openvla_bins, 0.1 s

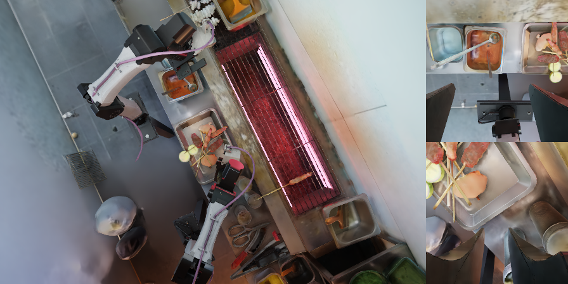R 45 115 1154, 5 -42 90, 98 20 3, 27. L -93 -270 927, 40 -15 90, 42 91 -3, 87. Camera 1364, 0 -5 -100

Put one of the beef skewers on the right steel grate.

116 122 134 121 129 99 78 128 128 128 128 128 128 255
